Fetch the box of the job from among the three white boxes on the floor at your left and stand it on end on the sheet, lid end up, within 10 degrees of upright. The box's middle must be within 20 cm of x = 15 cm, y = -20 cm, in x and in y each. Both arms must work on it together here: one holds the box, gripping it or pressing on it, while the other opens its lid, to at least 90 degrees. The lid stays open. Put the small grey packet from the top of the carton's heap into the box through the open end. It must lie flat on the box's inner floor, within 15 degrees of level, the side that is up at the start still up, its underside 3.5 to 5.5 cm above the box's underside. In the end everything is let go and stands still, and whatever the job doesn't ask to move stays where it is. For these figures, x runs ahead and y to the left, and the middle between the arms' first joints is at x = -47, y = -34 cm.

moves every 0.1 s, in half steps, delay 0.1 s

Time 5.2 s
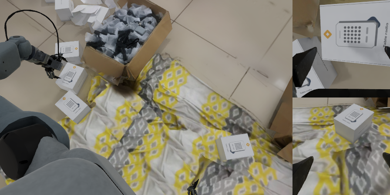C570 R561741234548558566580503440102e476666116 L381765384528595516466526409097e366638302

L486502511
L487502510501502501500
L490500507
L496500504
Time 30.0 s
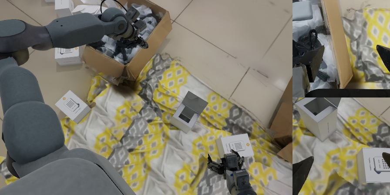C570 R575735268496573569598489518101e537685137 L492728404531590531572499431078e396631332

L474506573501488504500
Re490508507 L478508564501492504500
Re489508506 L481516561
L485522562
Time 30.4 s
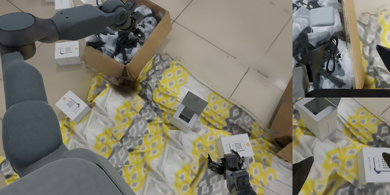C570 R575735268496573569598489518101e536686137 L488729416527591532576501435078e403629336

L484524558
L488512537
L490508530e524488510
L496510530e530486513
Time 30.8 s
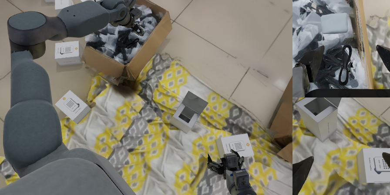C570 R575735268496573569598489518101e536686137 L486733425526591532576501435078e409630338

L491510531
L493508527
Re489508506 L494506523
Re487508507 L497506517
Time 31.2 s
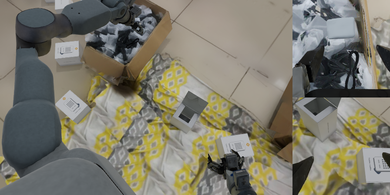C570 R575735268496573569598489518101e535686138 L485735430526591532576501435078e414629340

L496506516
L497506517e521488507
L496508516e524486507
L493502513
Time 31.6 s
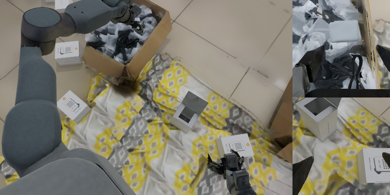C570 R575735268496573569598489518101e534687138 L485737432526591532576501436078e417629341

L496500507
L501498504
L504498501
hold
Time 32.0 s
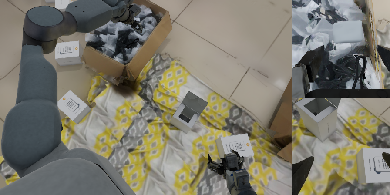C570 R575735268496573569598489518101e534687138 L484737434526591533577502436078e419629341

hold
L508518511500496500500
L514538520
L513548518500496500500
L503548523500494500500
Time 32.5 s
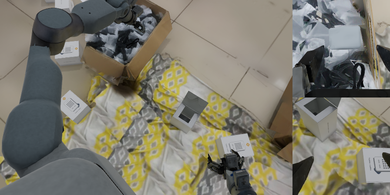C570 R575735268496573569598489518101e534687138 L488741436526591533577501437078e425632342

L500542523
L500536520
L494524514
L490516510
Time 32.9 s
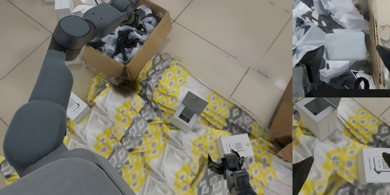C570 R575735268496573569598489518101e534687138 L490749439526591533578500438078e435638341

L493508507
L496506501
L496504501501500501495
L497502500501500501495
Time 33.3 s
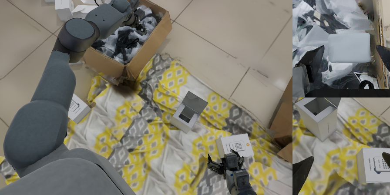C570 R575735268496573569598489518101e534687138 L490750440526591534579501438077e438640341

L496502499499500501494
L496502499499500501494
L496502501501500501494
L500502500500500500494
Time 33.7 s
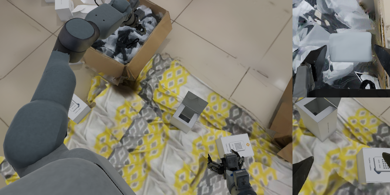C570 R575735268496573569598489518101e534687138 L489750440525591534579501438069e438640340

L501500499500500500494
L500500500500500500494
L501500499500500500494
L499498501500500500494
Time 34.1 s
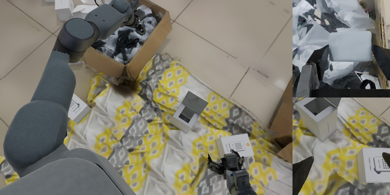C570 R575735268496573569598489518101e534687138 L489751440525591534579501438062e438640340

L500498500500500500494
L500500500500500500494
L500500500500500500494
L500500500500500500494
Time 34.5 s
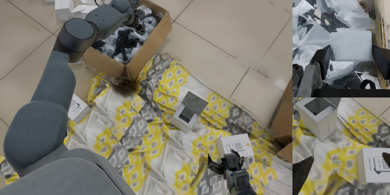C570 R575735268496573569598489518101e534687138 L489750440525591534579501438057e438640341

L500500500500500500494
L500500500500500500495
L500500500500500500495
L500488497500500500507
L499476493
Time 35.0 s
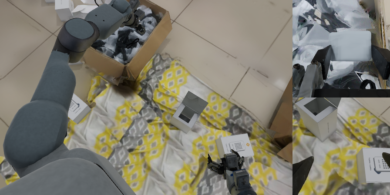C570 R575735268496573569598489518101e534687138 L489750440525591534579502438055e437639341

L504462487
L510458479e460452508
L516452470e456446507
L510452468
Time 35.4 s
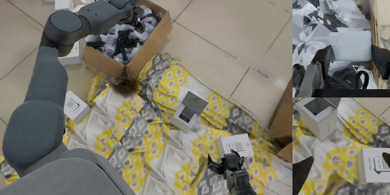C570 R575735268496573569598489518101e534687138 L488743437524591534579501439055e429633342

L510470476
L513490487
L506500497
hold
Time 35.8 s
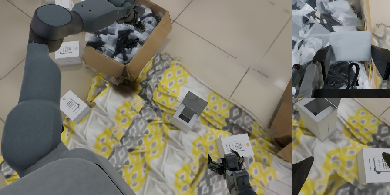C570 R575735268496573569598489518101e534687138 L489738434525591534579502438055e424628342

hold
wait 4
L510498476
L519496453499498501500
L530494434
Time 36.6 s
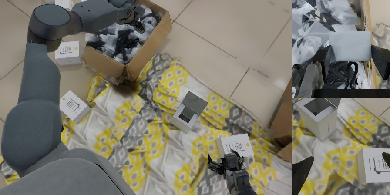C570 R575735268496573569598489518101e534687138 L489738432524591534579502439055e422627342

L536492428497502500500
L530494437
L530494437496502501500
L529494432e492480500
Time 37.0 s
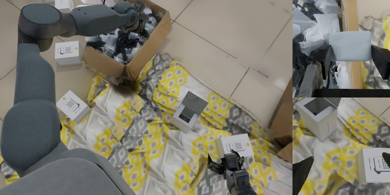C570 R575735268496573569598489518101e534687138 L494737419523592533580502440055e417625341

L532492429497500500500e492480500
L517496455
L517498455499502501500
L522498445499500501500
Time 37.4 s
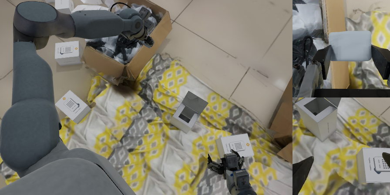C570 R575735268496573569598489518101e534687138 L499736408522593531580501440055e415622341

L533498428496500501500
L524496453
L524498456
L527500445
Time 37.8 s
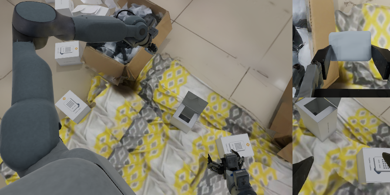C570 R575735268496573569598489518101e534687138 L504736397520593530580501440055e415622341

L533502428e511492503
L522504451e511490503
L519502453
L524502445499500501500
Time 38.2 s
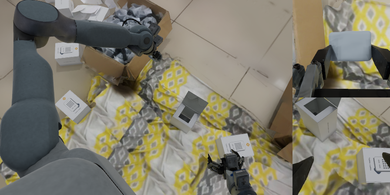C570 R575735268496573569598489518101e534687138 L509736387521593530580501440055e416621341

L536504428
L524502453
L519504453
L523504444500498503500
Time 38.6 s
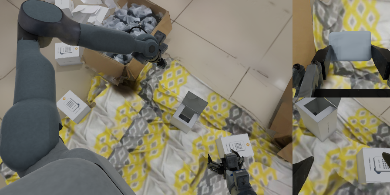C570 R575735268496573569598489518101e534687138 L514737377521594528580501440055e419622342

L534506427
L524502453
L517504455e508516500
L523504444e514522500
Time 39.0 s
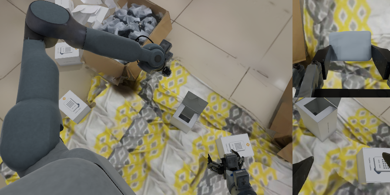C570 R575735268496573569598489518101e534687138 L519737366519594529581502441055e423623343

L534506424497502500500
L522502451
L519502456
L523504446499498501500
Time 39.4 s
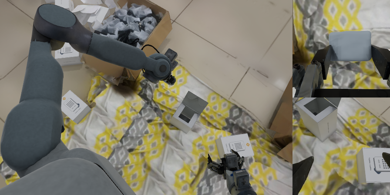C570 R575735268496573569598489518101e534687138 L523738356519594528581502441055e427626343

L533506425
L520502455
L519504456e517524497
L523504446e527530496
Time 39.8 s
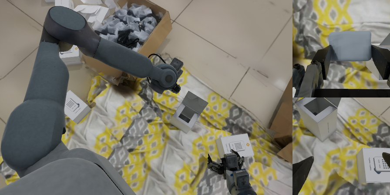C570 R575735268496573569598489518101e534687138 L528738345519594527580501441055e433628343

L534506427
L520504455
L521510459497500500500
L529516452
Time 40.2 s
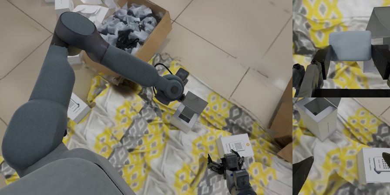C570 R575735268496573569598489518101e534687138 L534739335519594527581501441055e440633342

L531518444
L531524452
L531530458e543540483
L529528463e538538482
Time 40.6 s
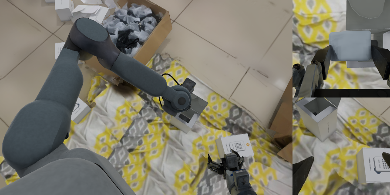C570 R575735268496573569598489518101e534687138 L541743324519595527581501441055e448637340

L514518480
L513514487
L516514487
L514516483
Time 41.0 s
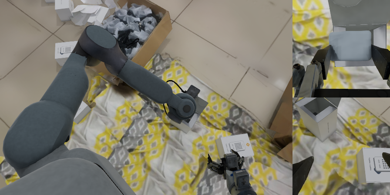C570 R575735268496573569598489518101e534687138 L544747320519595527581501441055e453642338

L511512489
L509510492
L507510493
L504510493
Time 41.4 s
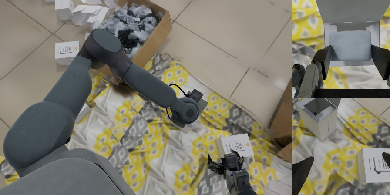C570 R575735268496573569598489518101e534687138 L547749317519595526581500441055e458644337

L506510492
L506510492
L503506497
hold
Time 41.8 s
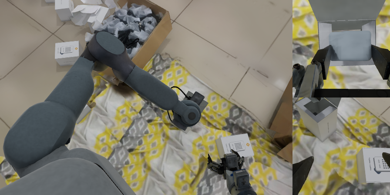C570 R575735268496573569598489518101e534687138 L549751315519595526581500441055e460646335

hold
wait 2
L500528506496500504500
L504554513491498508500
L504564516491496508500
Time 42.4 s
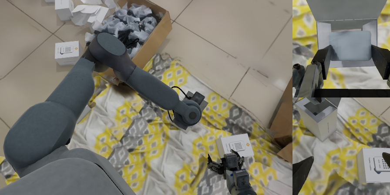C570 R575735268496573569598489518101e534687138 L549753315518595525581501441055e460646335

L504562516493498507500
L500558508493498504500
L499550507e500534483
L497540503e499530484
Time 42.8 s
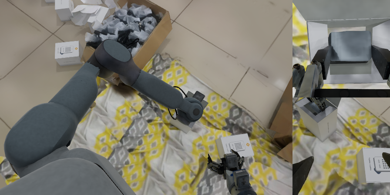C570 R575735268496573569598489518101e534687138 L550766317513597520581501442055e463651332

L501530499499500501500
L503522500
L501520504
L499518501499500501500
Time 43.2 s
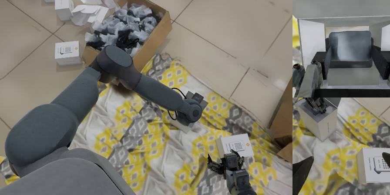C570 R575735268496573569598489518101e534687138 L550772318512597519581501442055e464655329

L499516499
L501514499
L499516499
L500514500
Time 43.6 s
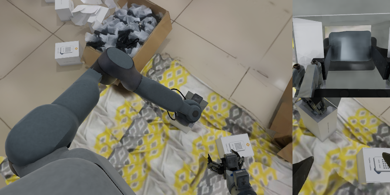C570 R575735268496573569598489518101e534687138 L550775318512597519581501442055e465657328

L500508500500500500514
L500502500500500500508
L500500500
hold
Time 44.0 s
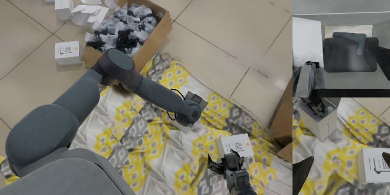C570 R575735268496573569598489518101e534687138 L550776318512597519581502442064e465657328

hold
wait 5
L500478497
L500456497
L501430496501500496500
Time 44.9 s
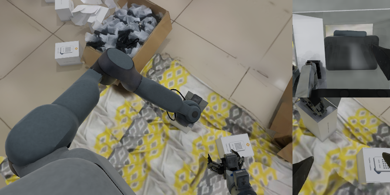C570 R575735268496573569598489518101e534687138 L549776317511598519581502442063e465657328

L501416493504500496500
L496406484507500493538
L499400479510502490538e467482518
L489396472517502486528e465486515
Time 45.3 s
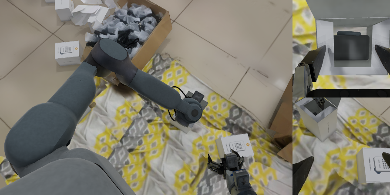C570 R575735268496573569598489518101e534687138 L548758317514596524582502443083e460650333

L486394460518502482510
L487438465510504490500
L497478483
hold
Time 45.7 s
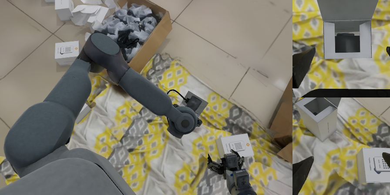C570 R575735268496573569598489518101e534687138 L546742312523592533582501442101e456648336

hold
hold
hold
hold
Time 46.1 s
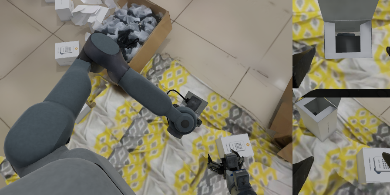C570 R575735268496573569598489518101e534687138 L546742312522592533582501442101e456648336

hold
hold
hold
hold
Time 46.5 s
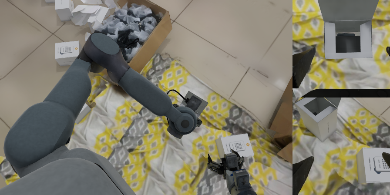C570 R575735268496573569598489518101e534687138 L546742312522592533582501442101e456648336

hold
hold
hold
hold
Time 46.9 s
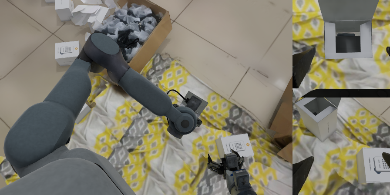C570 R575735268496573569598489518101e534687138 L546742312522592533582501442101e456648336

done
